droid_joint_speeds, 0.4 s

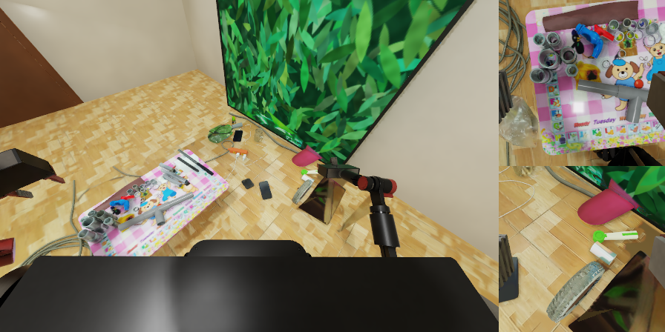R joints 113 -77 -86 -80 15 55 -7, 617 -405 159, 76 -2 -64, -1 -100 2, 70. L joints -104 -40 71 -139 -54 134 -62, 350 620 386, 29 23 -93, 65 -76 1, 70. Torso joints 248. Base. Camera 108 0 811, 61 -1 -79, 0 -100 1

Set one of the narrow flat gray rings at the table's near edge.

[0.00, 0.00, 0.00, 0.00, 0.00, 0.00, 0.00, 0.00, 0.00, 0.00, 0.00, 0.00, 0.00, 0.00, 0.00, 0.00, 0.000, 0.019, 0.003, -0.032]
